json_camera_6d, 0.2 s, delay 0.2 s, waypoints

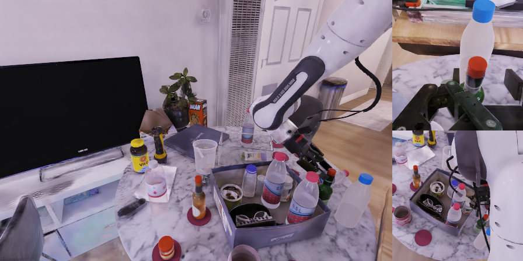R 450 144 650, 65 72 -26, -65 35 -67, 60. Camera 600, -2 -89 -46
{"arm": {"position": [0.450, 0.144, 0.650], "rotation": [0.393, -0.602, -0.695, -0.653, 0.349, -0.672], "gripper": 0.060}}

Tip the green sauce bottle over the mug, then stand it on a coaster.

{"arm": {"position": [0.466, 0.174, 0.658], "rotation": [0.390, -0.609, -0.691, -0.638, 0.362, -0.679], "gripper": 0.060}}
